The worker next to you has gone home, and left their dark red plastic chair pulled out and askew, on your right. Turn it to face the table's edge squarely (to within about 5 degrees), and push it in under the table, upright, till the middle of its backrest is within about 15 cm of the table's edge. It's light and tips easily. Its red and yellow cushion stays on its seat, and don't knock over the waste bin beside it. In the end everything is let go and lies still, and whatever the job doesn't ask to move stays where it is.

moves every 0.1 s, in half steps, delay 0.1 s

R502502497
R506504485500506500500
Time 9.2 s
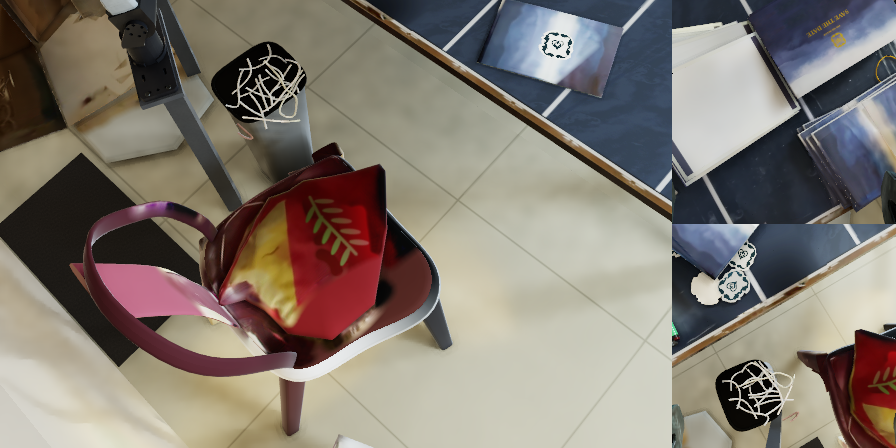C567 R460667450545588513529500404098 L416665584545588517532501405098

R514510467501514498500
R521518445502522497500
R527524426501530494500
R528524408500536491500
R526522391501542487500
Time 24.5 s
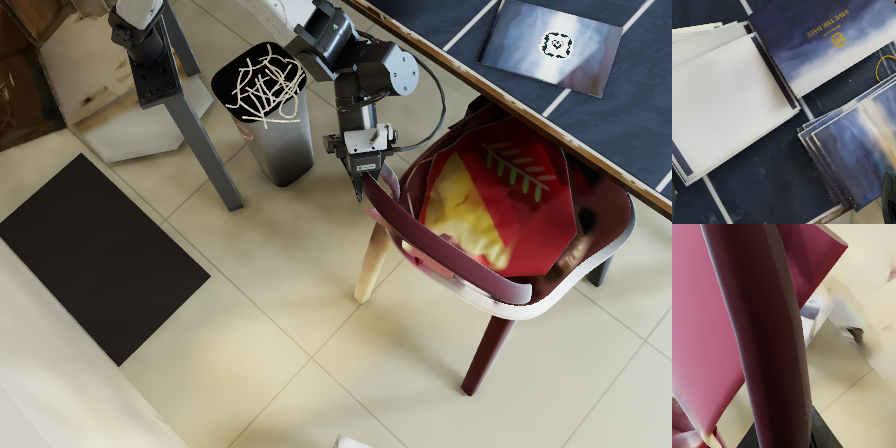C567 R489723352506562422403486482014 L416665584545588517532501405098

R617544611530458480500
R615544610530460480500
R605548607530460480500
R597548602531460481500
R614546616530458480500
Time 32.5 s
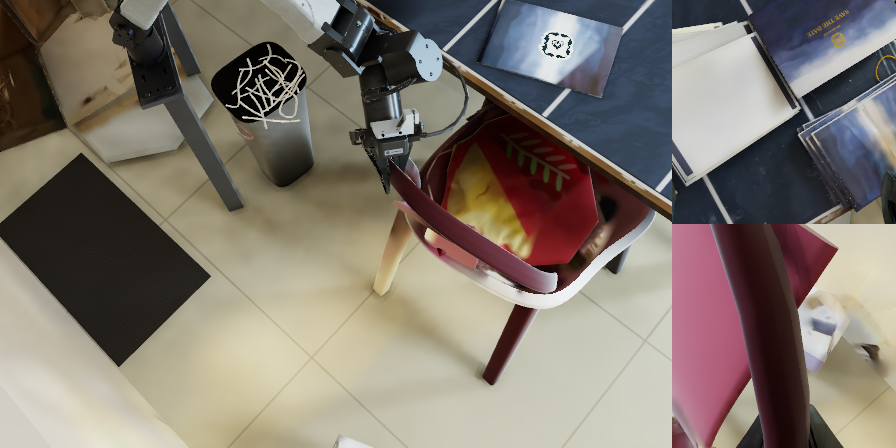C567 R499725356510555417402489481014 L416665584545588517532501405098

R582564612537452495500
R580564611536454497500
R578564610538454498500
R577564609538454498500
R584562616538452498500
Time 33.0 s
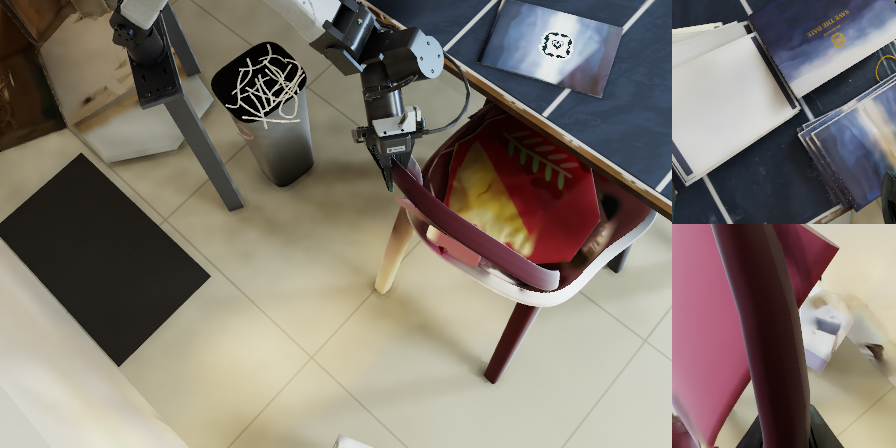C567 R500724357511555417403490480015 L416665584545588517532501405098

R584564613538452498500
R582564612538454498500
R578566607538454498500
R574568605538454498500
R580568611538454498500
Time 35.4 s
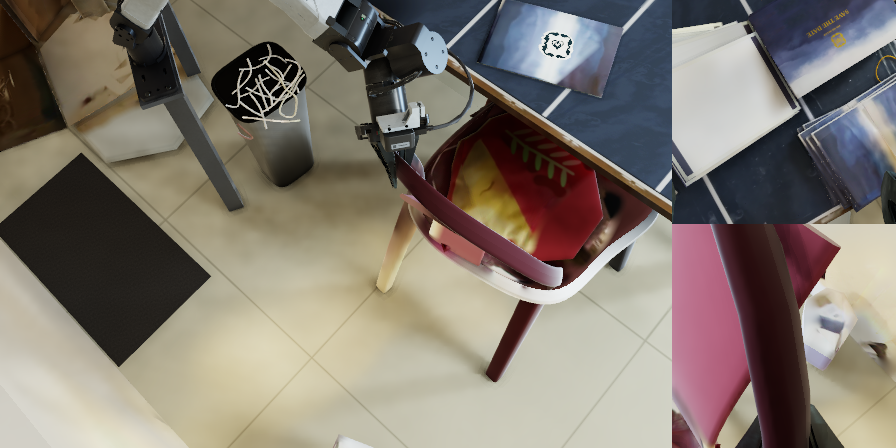C567 R502724359512556418403490479015 L416665584545588517532501405098

R513498514501494498500
R513500514503492495540
R513502514507488492540
R508504514511482485527
R493506505514478483505
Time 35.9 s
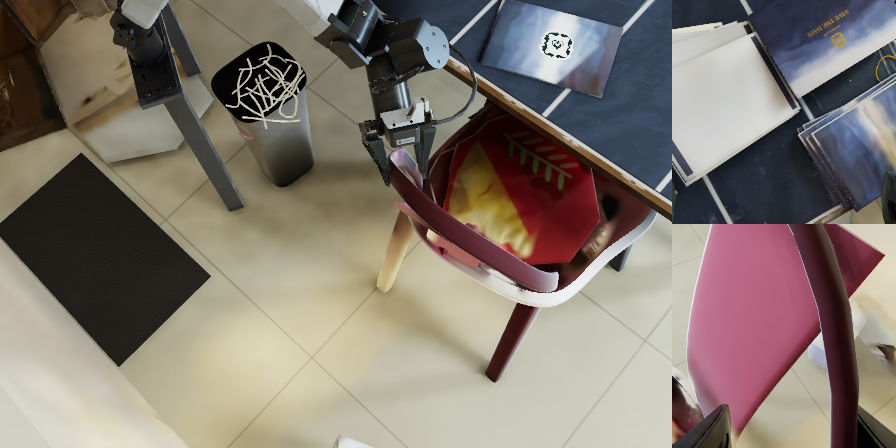C567 R504724360516555418403492476055 L416665584545588517532501405098

R491510504521470475500
R491508500523466471500
R492510498525464468500
R493510496525462468500
R493510496525460468500
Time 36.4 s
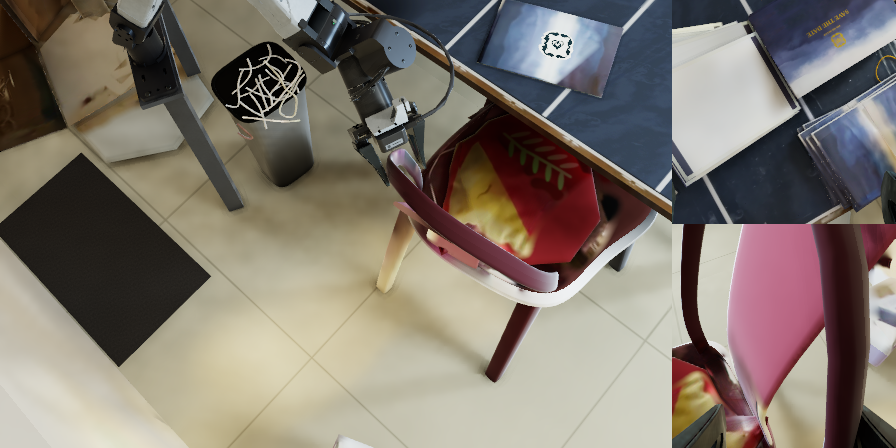C567 R504726364539559430410509458059 L416665584545588517532501405098

R492506498525458468500
R494500499525458468500
R492494498523458467500
R491490495520460468500
R489488496520460468500
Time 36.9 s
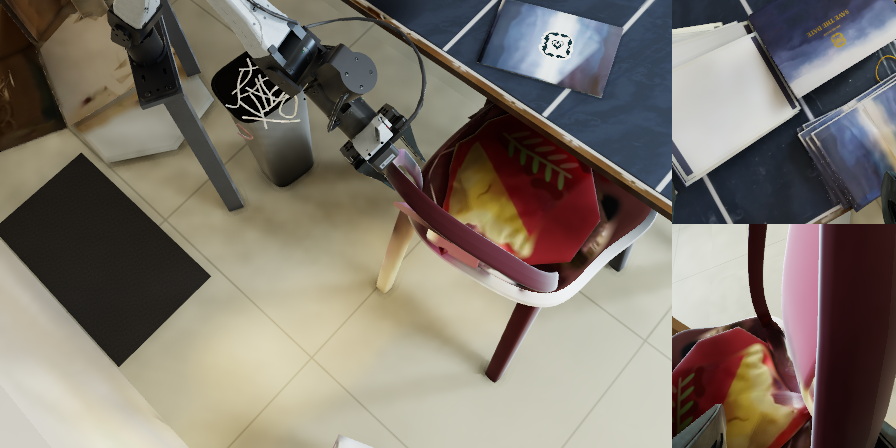C567 R506729366566559453428533439059 L416665584545588517532501405098

R489486496519460470500
R488490498521458471500
R487496499520456472500
R490504501520454472500
R491510504520454472500
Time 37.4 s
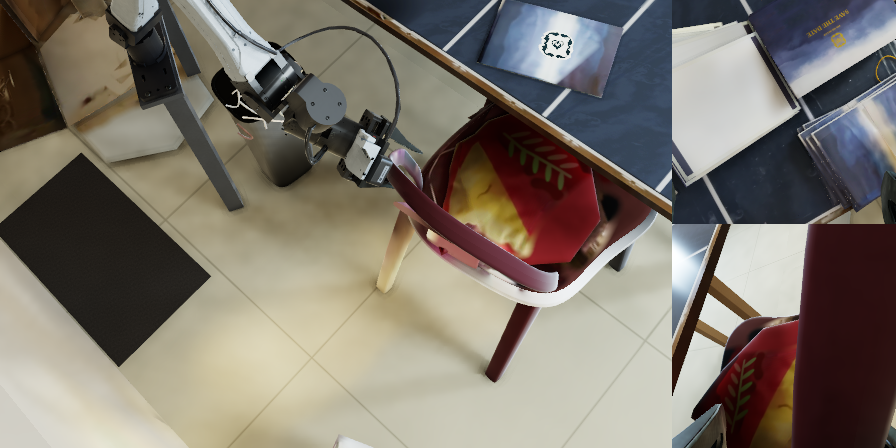C567 R506726366587546481456554428059 L416665584545588517532501405098

R491510504520454472500
R490506501520454472500
R487504499520454472500
R485502498519456474500
R480504498518456476500
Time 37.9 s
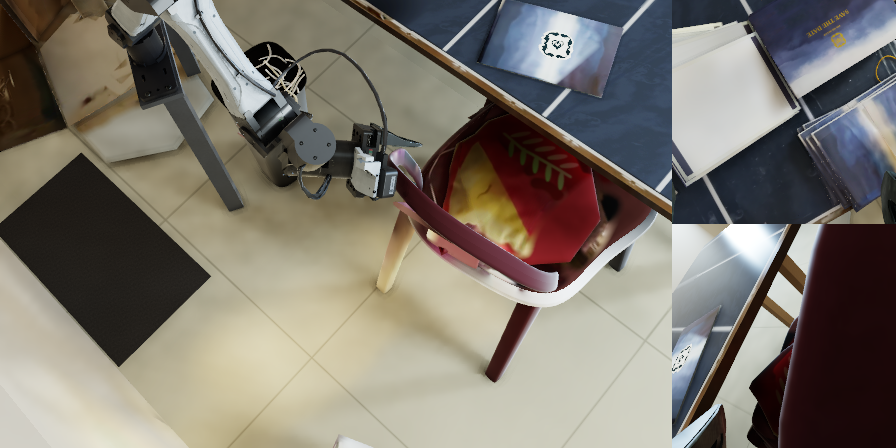C567 R509725369595531509486565425059 L416665584545588517532501405098

R477508496519460478500
R475510495520464481500
R472514493518472487495
R471514491518478492495
R470516483515488497491
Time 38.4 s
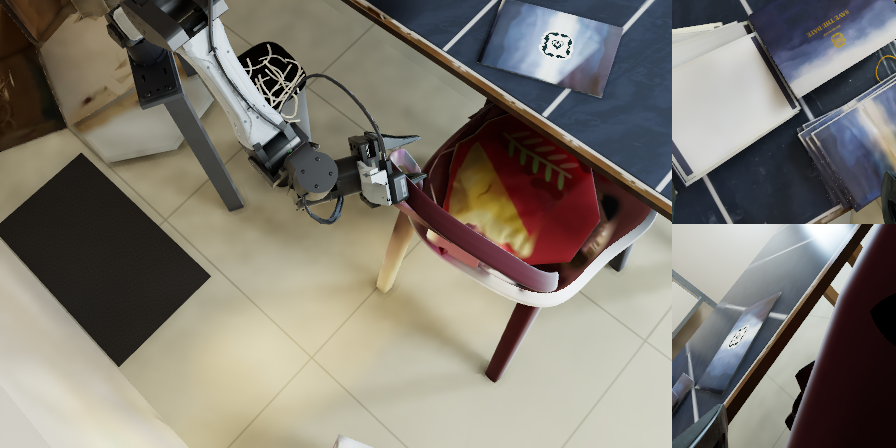C567 R510723372592514536517569429054 L416665584545588517532501405098

R471518477513496501491
R473518478514500503491
R472516480517500507491
R472514480518500508491
R473514483522500510491
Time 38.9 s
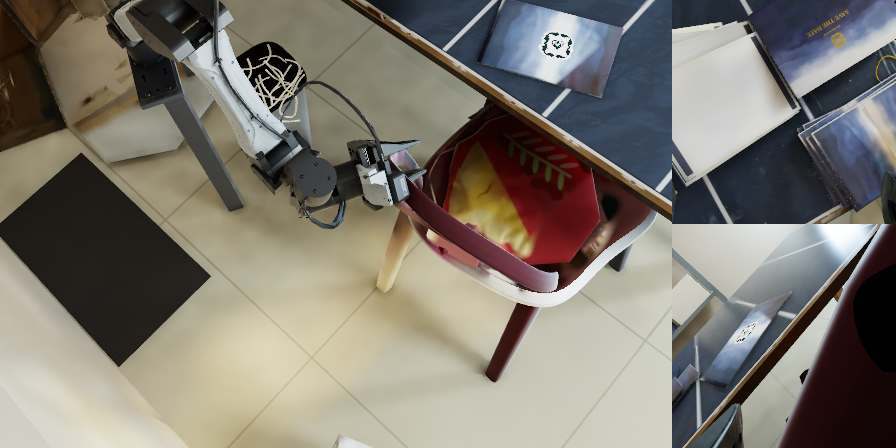C567 R510724371592512538521565427042 L416665584545588517532501405098

R473512483524500511491
R474510485525500512491
R474508485527500513491
R473508487531500515491
R476506489531500515491
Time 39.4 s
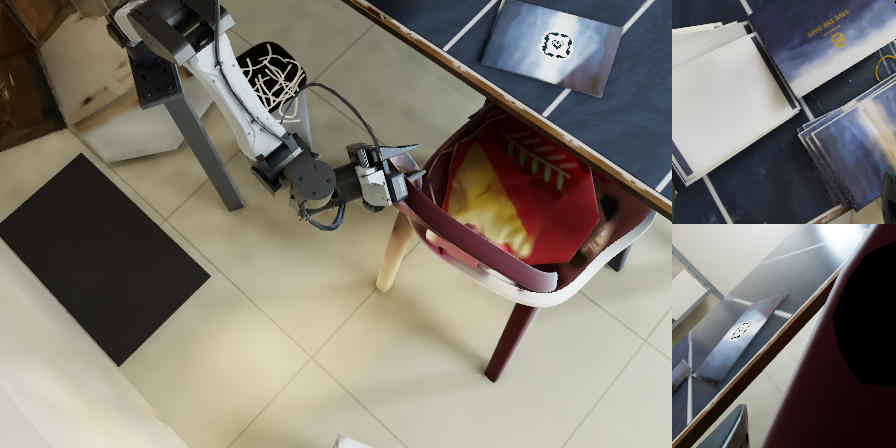C567 R510725371592512537523561424037 L416665584545588517532501405098

R478506490532502516506
R482504492532502516500
R488504493532504516500
R491504495532504516500
R493504496532504516500
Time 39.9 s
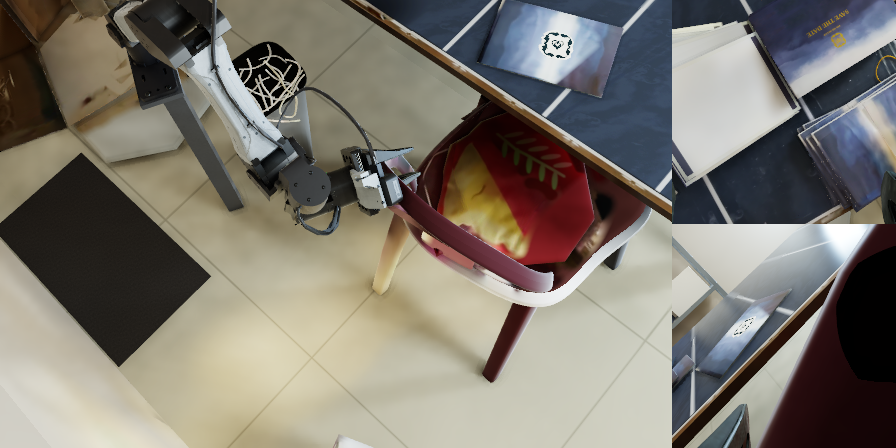C567 R508725370591511539525561424037 L416665584545588517532501405098

R493504496532504516500
R493504496531504515500
R495504497531506515500
R495504497530506517500
R497506498528506516500
R498506499528506516500
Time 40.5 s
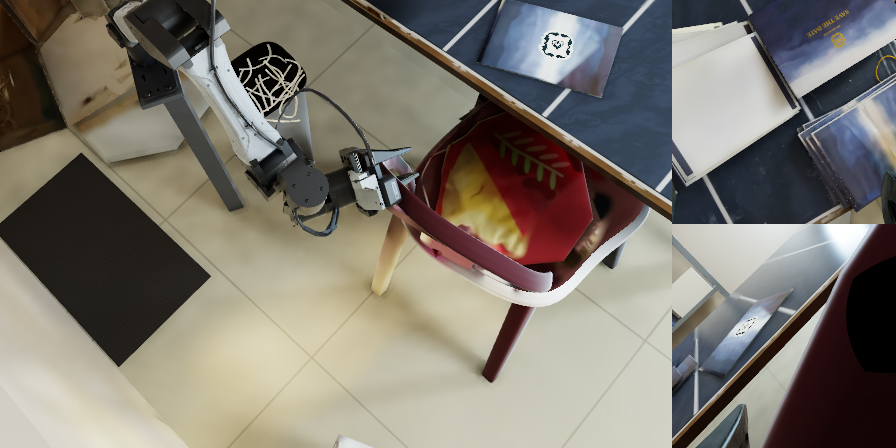C567 R507724370591510539525562425038 L416665584545588517532501405098

R498506499528506516500
R504502505515500506524
R509500512501496498524
R510510506486498492514
R511520497469502485500
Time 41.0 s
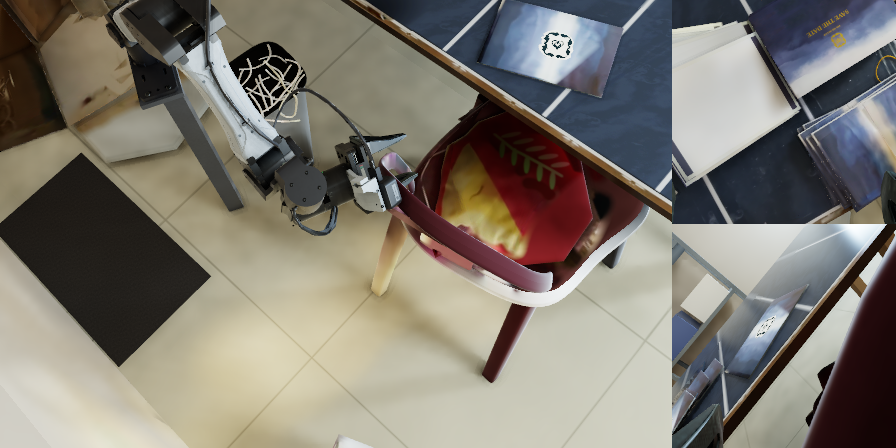C567 R506722371589509544525571434062 L416665584545588517532501405098

R501520489471508491500
R494522485473510494500
R488522484474514497500
R488522484474514497500
R486522481479516500500
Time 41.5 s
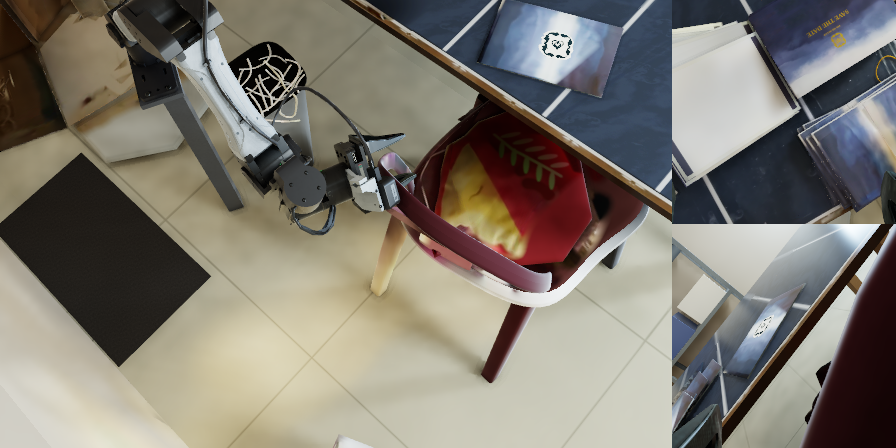C567 R505722371590511542522572434063 L416665584545588517532501405098

R485520478482520504500
R484522475486524508500
R484520475488522509500
R488520473490522510500
R490518474491522511500
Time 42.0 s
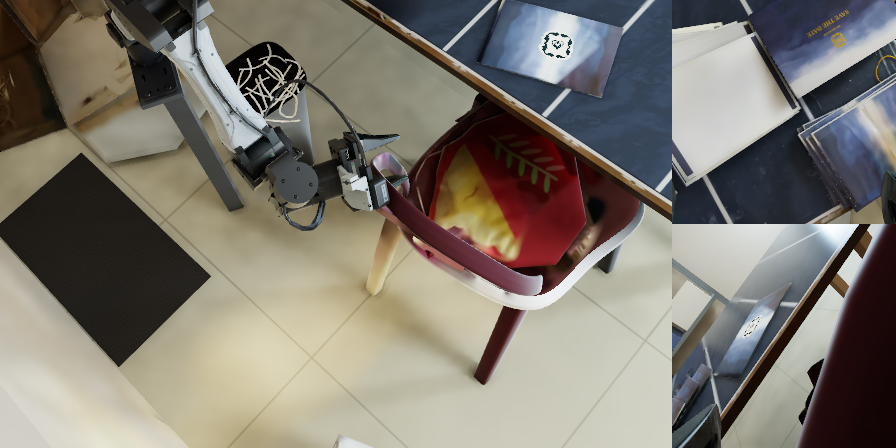C567 R503723370592516536514572432063 L416665584545588517532501405098

R491518475492520510500
R493518476492516507500
R495516476493514505500
R495516476493512505500
R497516477494512503500
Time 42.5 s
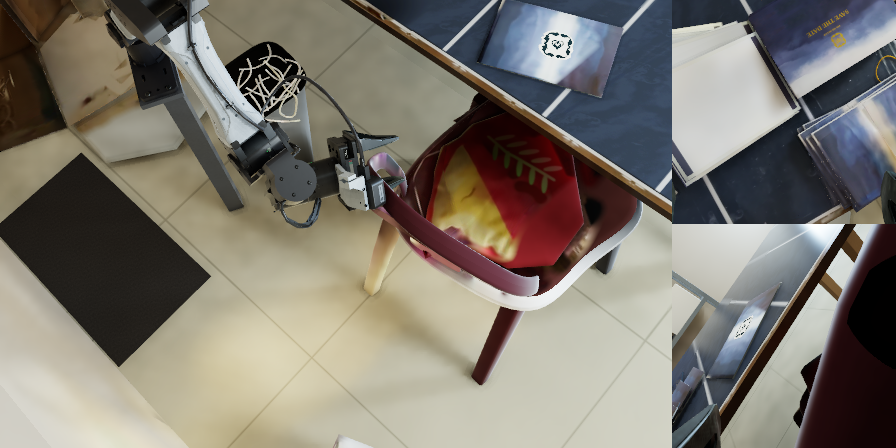C567 R502723370593518533510573432064 L416665584545588517532501405098

R497516477492512502500
R497514477492512502500
R497514477492512502500
R501512489492508502500
R506508497493504501500
R509506505493502501500
R513504510494500499500
R513504510494500499500
R513508505479504500500
R513514501465510501500
R515516497453514501500
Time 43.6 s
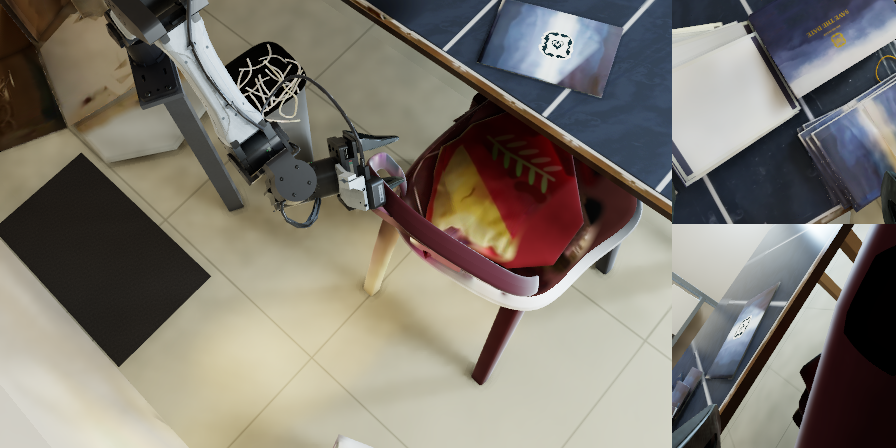C567 R502723370593520531507573432064 L416665584545588517532501405098

R516518493441514499500
R517518491436510496500
R517518491430508493500
R521512491432502490500
R524508490433500488500
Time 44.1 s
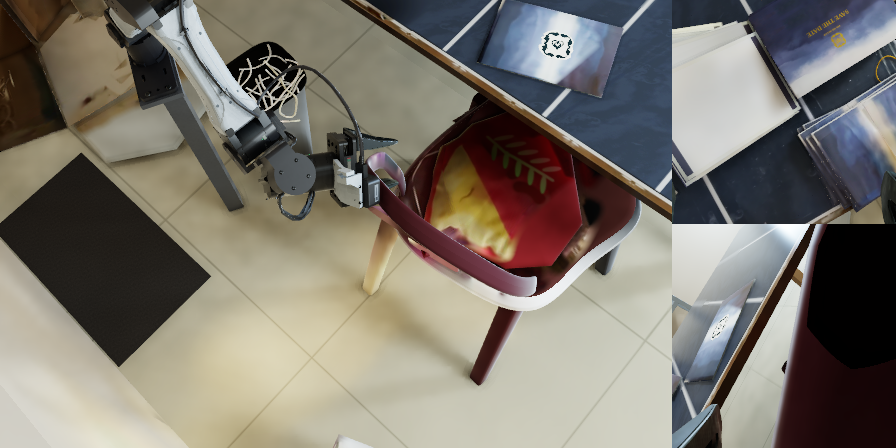C567 R501726370593528524497571430063 L416665584545588517532501405098

R529502489435498485500
R528500491437498486500
R528500491438498484500
R528500491438498484500
R526498490440498485500
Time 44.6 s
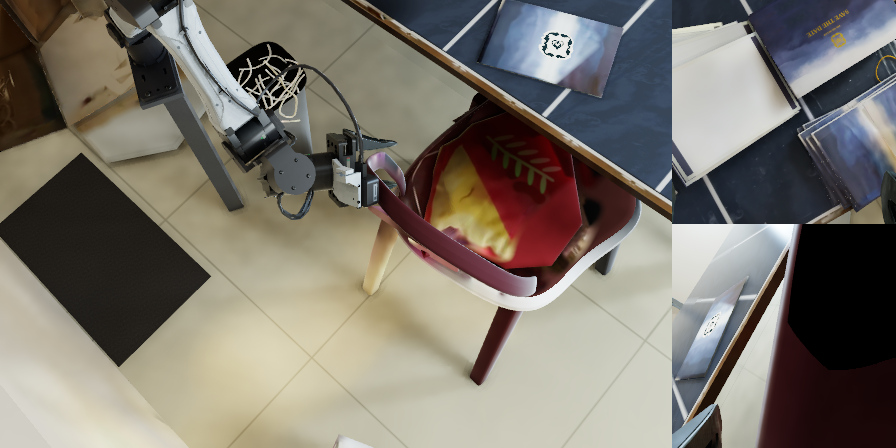C567 R500727369593530522495569427063 L416665584545588517532501405098

R523494488444496485500
R519490490450492483500
R516486493454490484500
R514486496459490484500
R511484497465490485500
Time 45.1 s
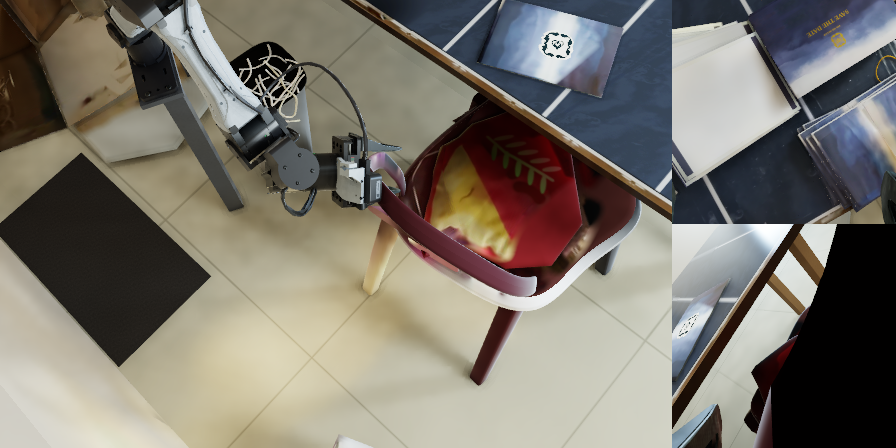C567 R502728368593532516493560420063 L416665584545588517532501405098

R508484498473490487500
R505488498480492491500
R503492499487494495500
R502492501491496495500
R502494501497496498500
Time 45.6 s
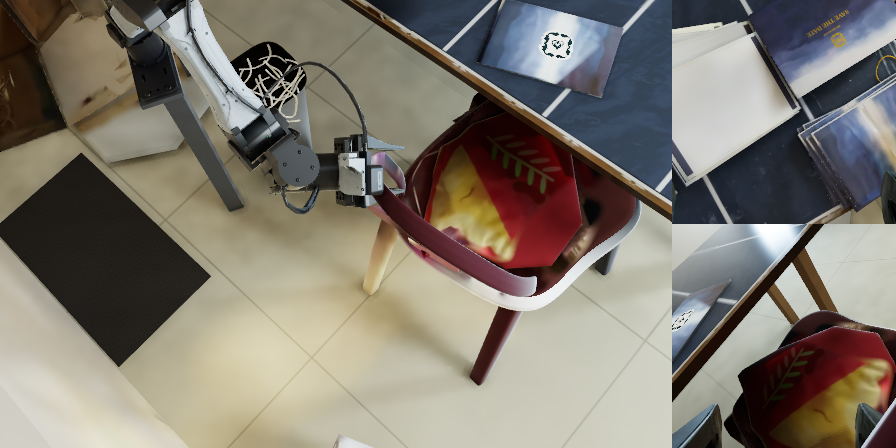C567 R503727368595529515499549413063 L416665584545588517532501405098

R502494501
R500496500
hold
hold
hold
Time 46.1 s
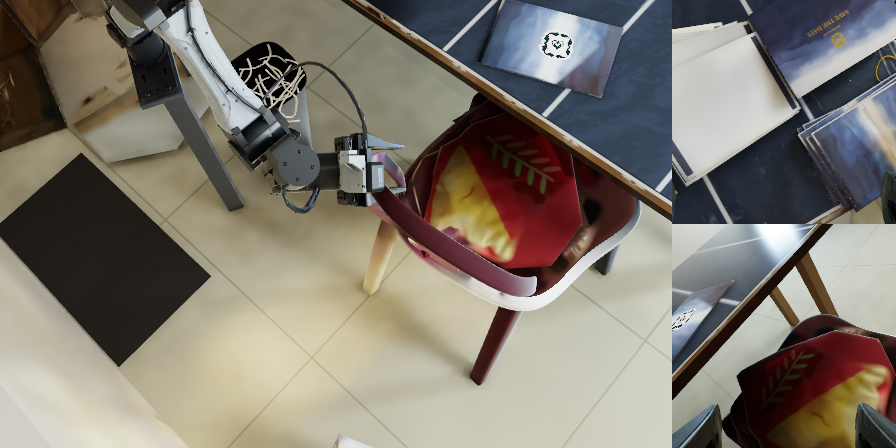C567 R504726368595528516500548412063 L416665584545588517532501405098

hold
hold
hold
R491502500
R483502497
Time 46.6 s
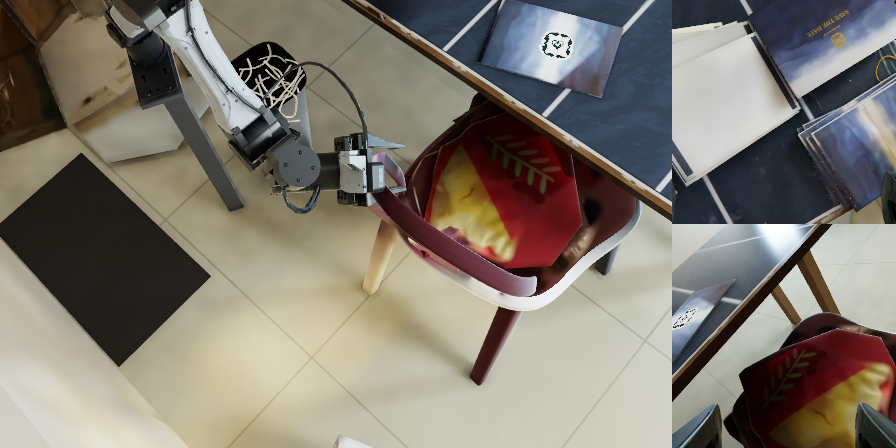C567 R504726368594529516500548412063 L416665584545588517532501405098

R469504499503502499500
R455506498505502498500
R446512502509504496500
R453506506508504493500
R466498508508504490500
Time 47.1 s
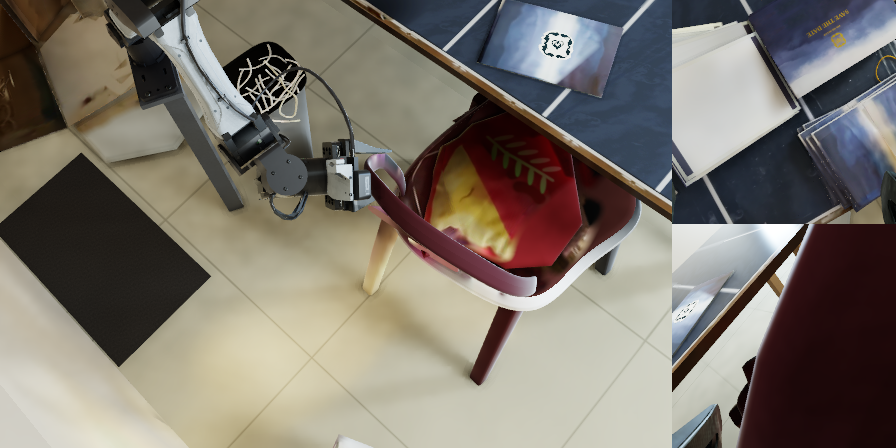C567 R496730368594528517499554416063 L416665584545588517532501405098

R480494512506502490500
R485496510508504490500
R487502511509504491500
R487510511510504494500
R488516509513506493500
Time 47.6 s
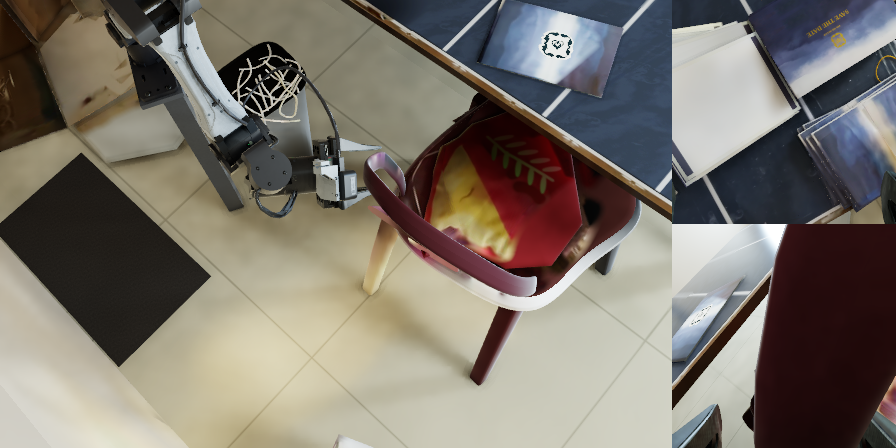C567 R494730370596523518501557418063 L416665584545588517532501405098

R490518510517508494500
R491514509516508493500
R493510508513506493500
R494502506507504495500
R495500504504504497500
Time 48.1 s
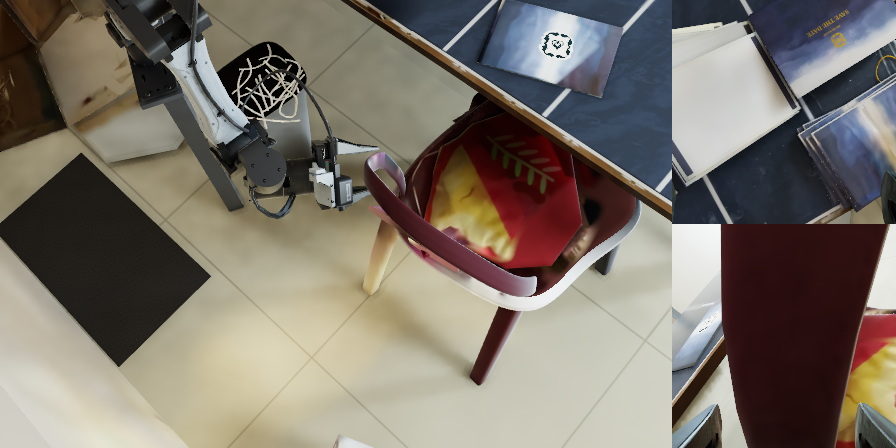C567 R494732371597518517501564423062 L416665584545588517532501405098

R493502505
R493506505
R493506505
R493506505
R495504502
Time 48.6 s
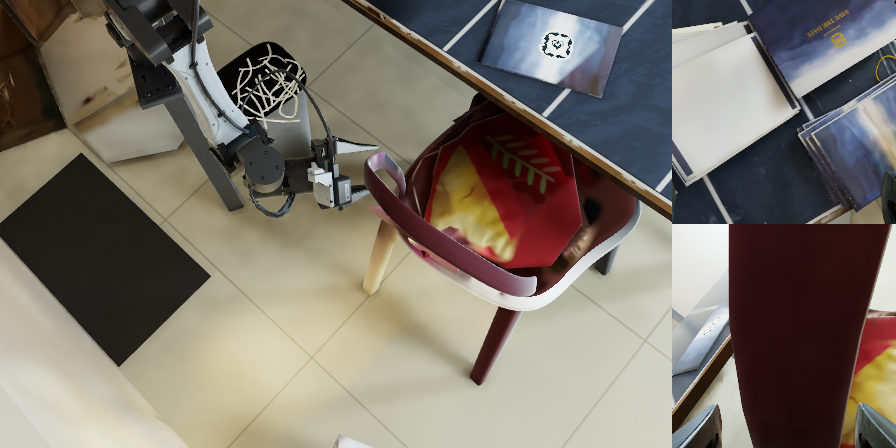C567 R493732372597517517502565424062 L416665584545588517532501405098

R498500499
hold
hold
R500500496
hold
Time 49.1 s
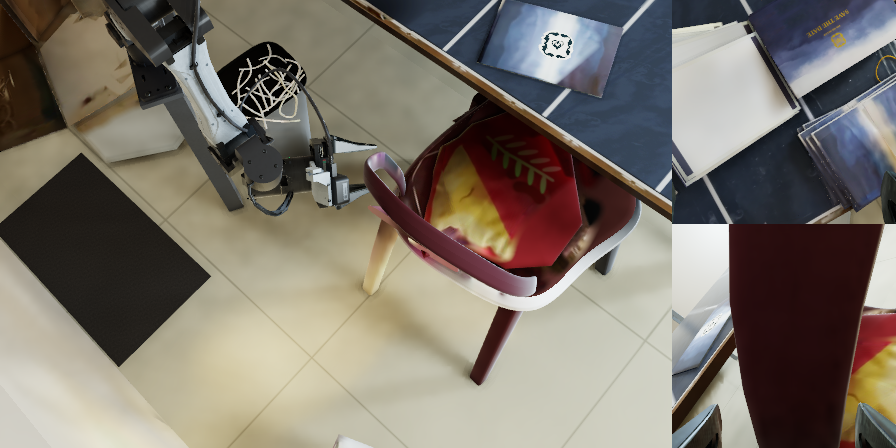C567 R493732372597517516501565424062 L416665584545588517532501405098

hold
hold
hold
R507502499500500500495
R514504499500500500495
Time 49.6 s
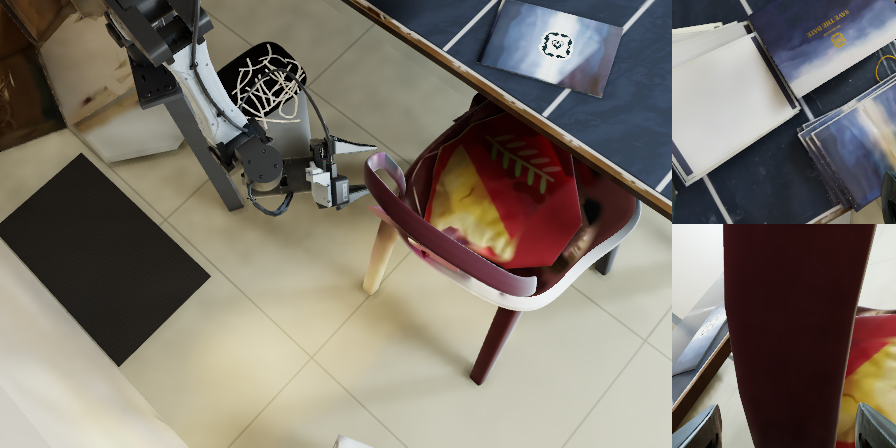C567 R493733371597517515500565424060 L416665584545588517532501405098

R513504498500500500491
R511502497500500500491
R510502499500498500491
R510502499498498499491
R510502499498498499491
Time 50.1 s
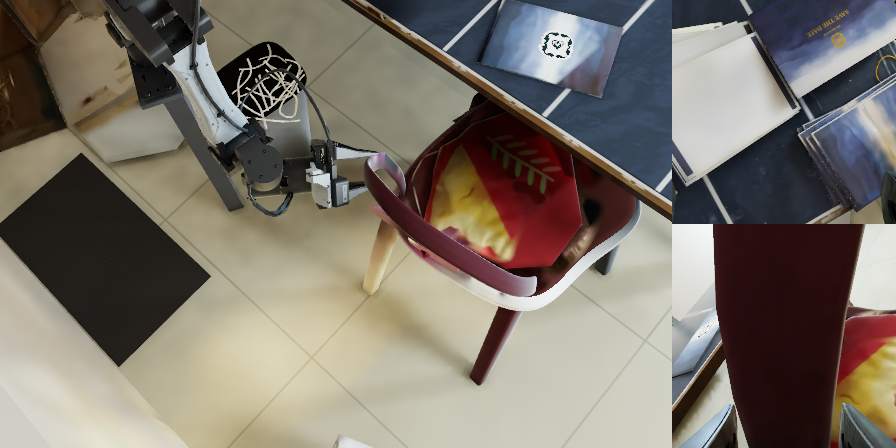C567 R493733371597518514499565424044 L416665584545588517532501405098

R510502499500498500491
R507502499500498500491
R504502500500498500491
R502504501502498501491
R499506502502498501491
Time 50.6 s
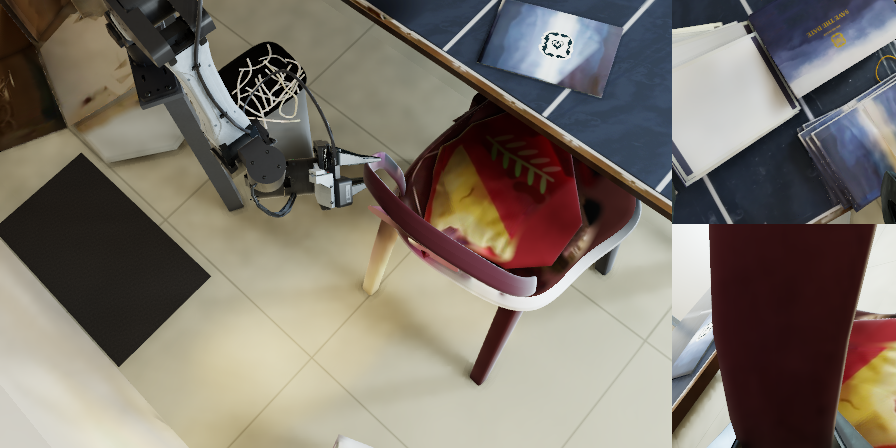C567 R494732370597517515500564423031 L416665584545588517532501405098

R499506502502500501495
R499506502504500500495
R502516517509496505495
R505526532514492508506
R508534548519488511500
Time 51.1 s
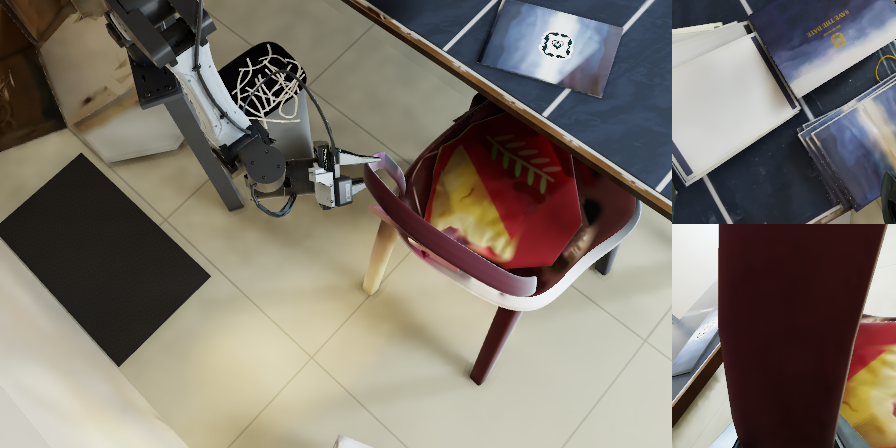C567 R494732370598517515501563422030 L416665584545588517532501405098

R513544562523484513500
R523542574523480513500
R532540586523478513500
R545540596522478514500
R552540604523478515500
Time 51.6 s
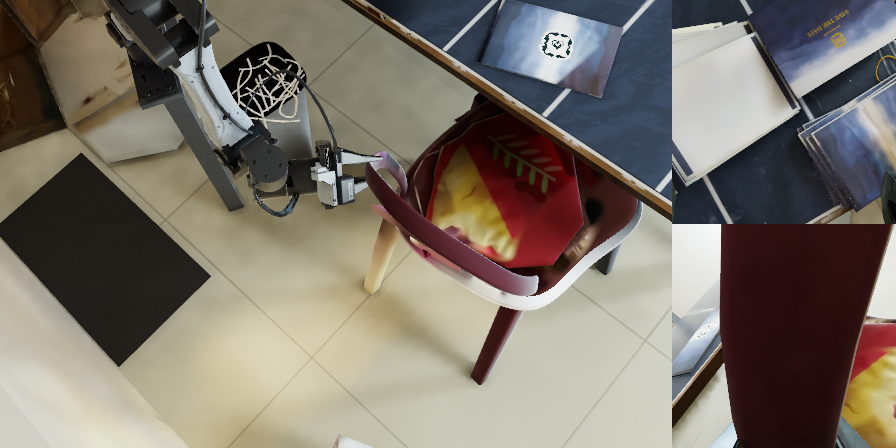C567 R497732372597516516503562421030 L416665584545588517532501405098

R556540605523480515500
R557540598523482515500
R557540591523484517500
R500500500500500500506
R500500500500500500500
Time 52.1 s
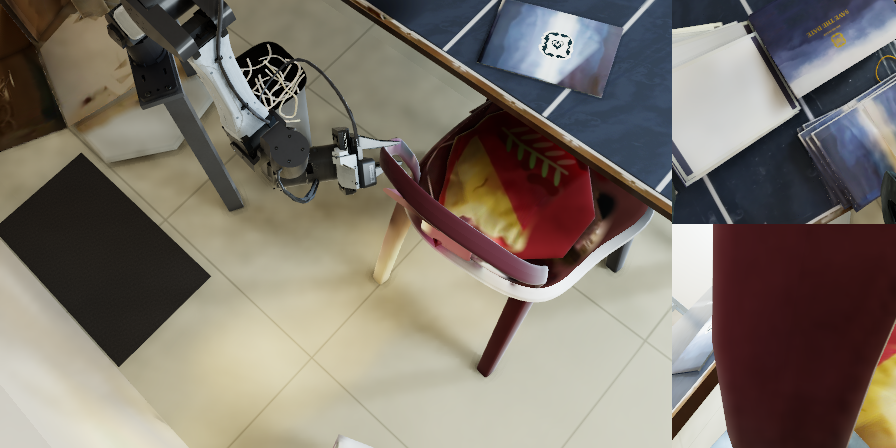C567 R503733378597516520506561421029 L416665584545588517532501405098

R488500500
R492500507
R492512514505496503500
R498522529509494505500
R503532540513494505500
R511542554515494506500
R522542563516492504505
R531540572518492505500
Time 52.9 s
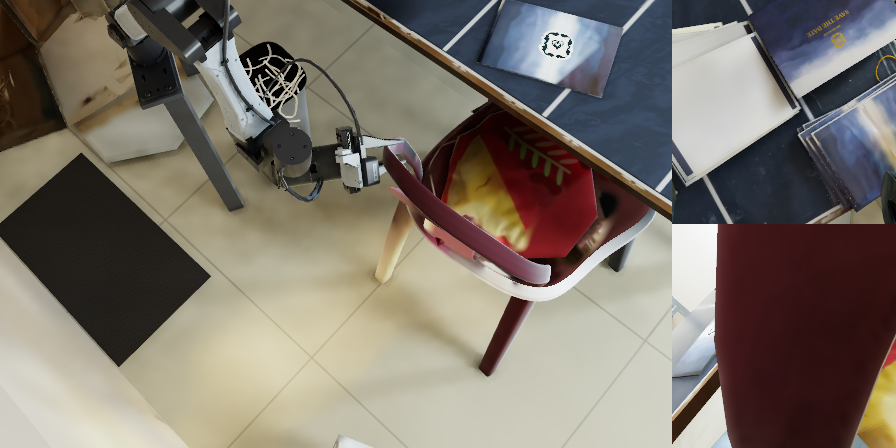C567 R504733379597513520508561421029 L416665584545588517532501405098

R543540579517490507500
R556542584517490510500
R564544582516488511500
R572546584517486514500
R587546583517486514500
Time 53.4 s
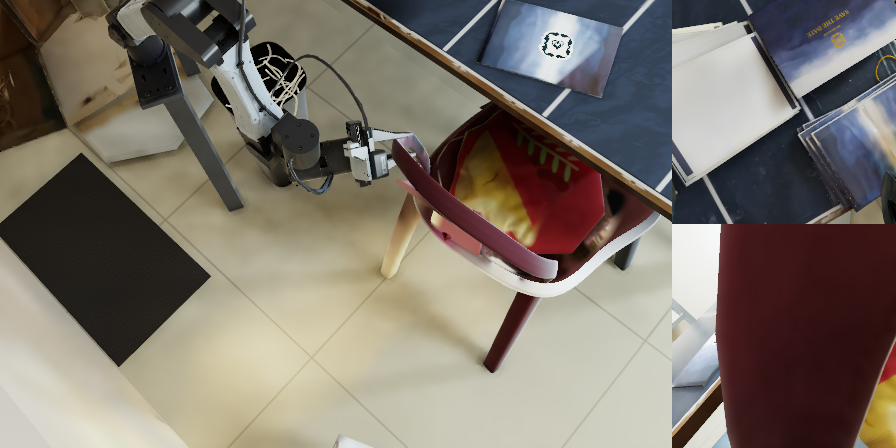C567 R511732382598508520512560421028 L416665584545588517532501405098

R588548584515486518500
R577550575516488520500
R573552561516490520500
R571552553516494520505
R572554552515496522500
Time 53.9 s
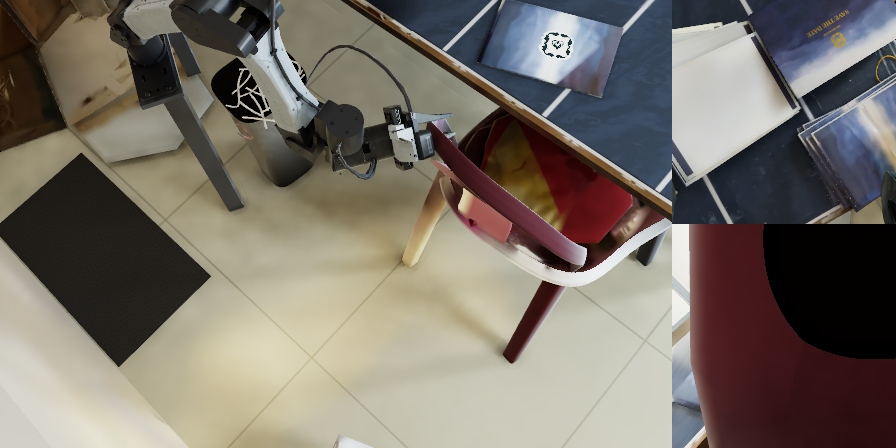C567 R525733391596507527518559421027 L416665584545588517532501405098

R567556556517498523500
R561558559516498525500
R548558559516498525500
R557562571517496528500
R560562565515496527500
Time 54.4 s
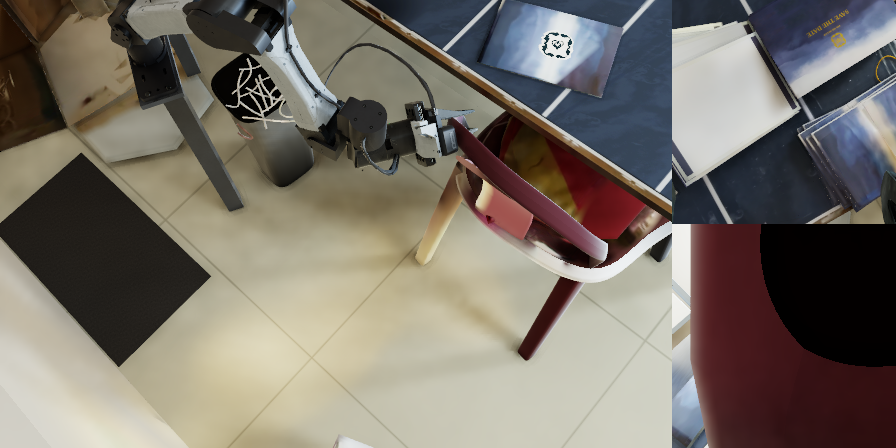C567 R535733392596506527518559421027 L416665584545588517532501405098

R540560564515498527500
R534564571517494528500
R537562564515496527500
R531560563514496524500
R527564563515494527500
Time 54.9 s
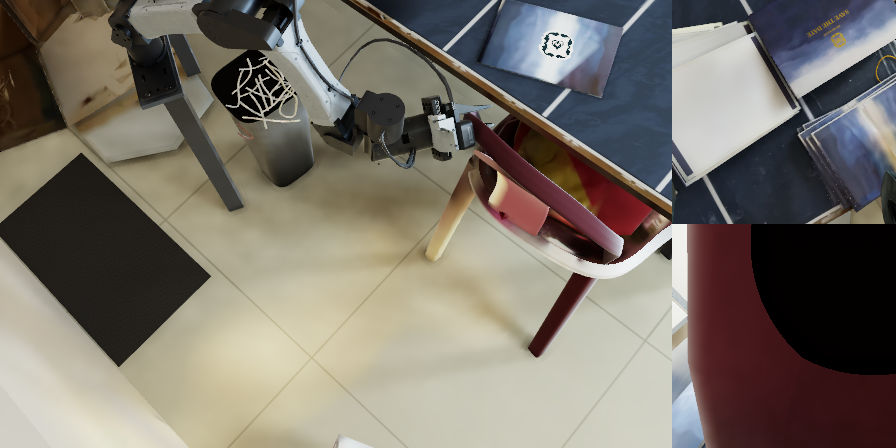C567 R540733394597506525517559421027 L416665584545588517532501405098

R528564561515494527500
R525562562515494527500
R516562557513492526500
R506562551514492524500
R505562549514492524500
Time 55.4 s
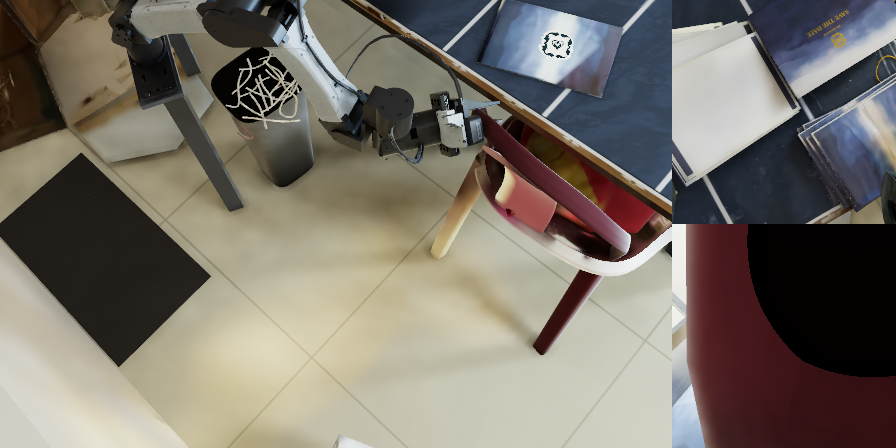C567 R543733395597506524516559421027 L416665584545588517532501405098

R506562551514492524500
R500500500500500500500
hold
R499504502
R498504503
R498504503
R498504503
R498504503
R498504503
R498504503
R498504503
R499504502
R498504503
R498504503
R499504502
R498504503
R498504503
R498504503
R499504502
R499504502
R499504502
R499504502
R499504502
R499504502
R499504502
R499504502
R499504502
R499504502
R499504502
R499504502
R499518497503504506500
R499534490505508512500
R499548481507510516500
R501560473509512521500
R504562463509512521500
R509568455509510521500
R514568446509508521500
R516568443509508521500
R509568450509508521500
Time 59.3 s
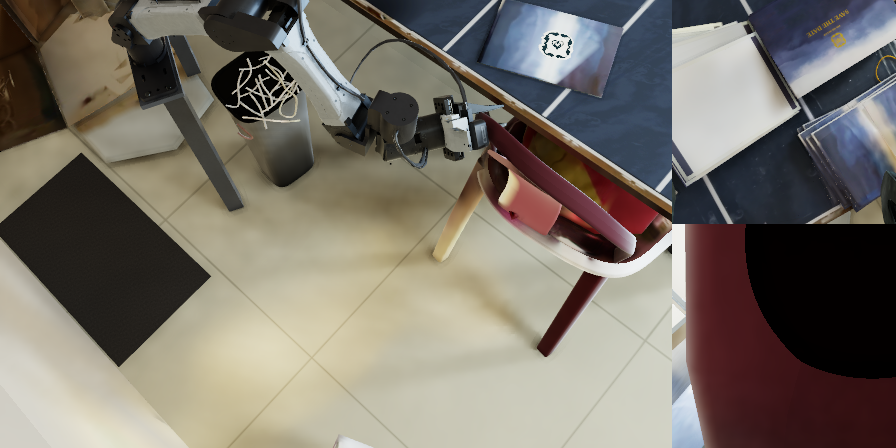C567 R545733393596506526517559421027 L416665584545588517532501405098

R508568452509510521500
R507568454510510519500
R507568454510508519500
R504568456510510519500
R503568458510510519500
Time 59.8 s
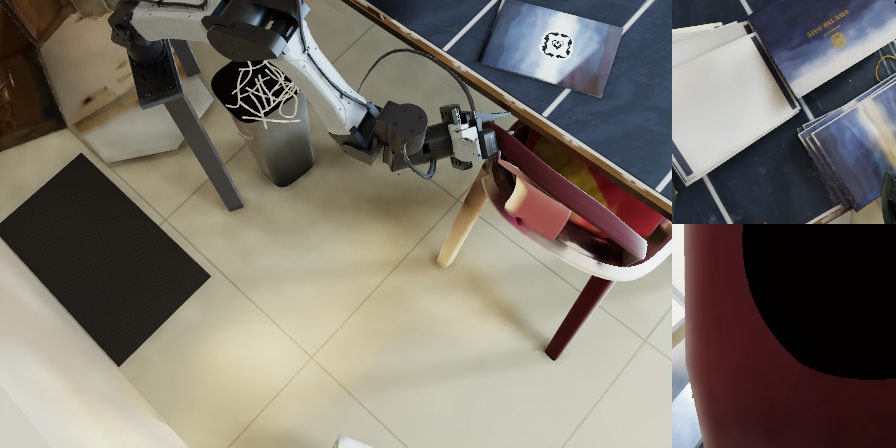C567 R547733389596507528519559422027 L416665584545588517532501405098

R504570456510510519500
R503570458510510519500
R502570460510510519500
R499570465510512519500
R498570467510512519500
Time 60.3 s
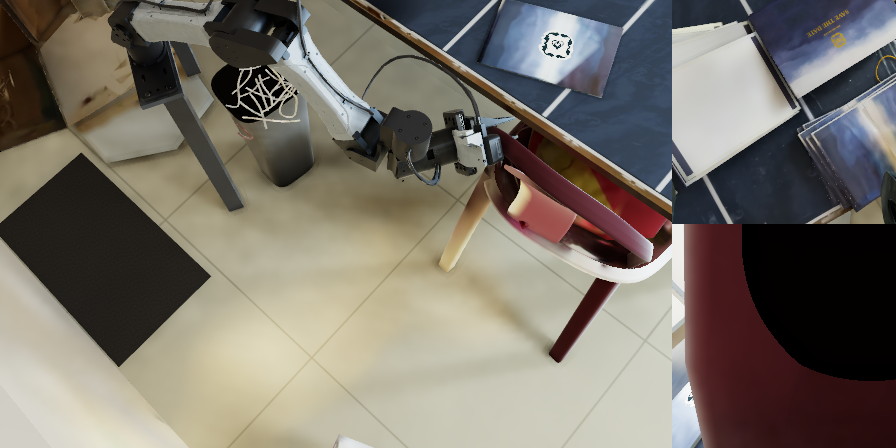C567 R548733388595507530520559422027 L416665584545588517532501405098

R497570469510514519500
R497570469510514519500
R497570469510514519500
R497570469510514519500
R497570469510512519500
R497570469510514519500
R498550478508508514500
R497530489504504509500
R498518495503502506533
R499506502501500503533
R497500501500500500519
